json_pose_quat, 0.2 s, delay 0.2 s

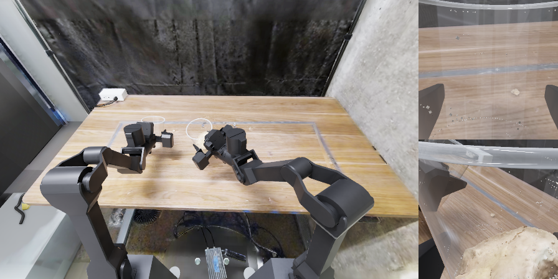R 423 41 146, 70 68 -21, 71 -67 21, 73. L 514 248 103, 96 -8 -28, -9 -100 -3, 71. Camera -50 -1 642, 69 2 -72, 2 -100 -1
{"right": {"position": [0.423, 0.041, 0.146], "rotation": [0.170, -0.684, -0.369, -0.606], "gripper": 0.073}, "left": {"position": [0.514, 0.248, 0.103], "rotation": [0.014, 0.797, -0.045, 0.602], "gripper": 0.071}}

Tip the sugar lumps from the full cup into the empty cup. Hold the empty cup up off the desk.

{"right": {"position": [0.515, 0.023, 0.170], "rotation": [0.039, -0.608, -0.469, -0.640], "gripper": 0.072}, "left": {"position": [0.456, 0.159, 0.106], "rotation": [0.092, 0.811, -0.187, 0.546], "gripper": 0.072}}
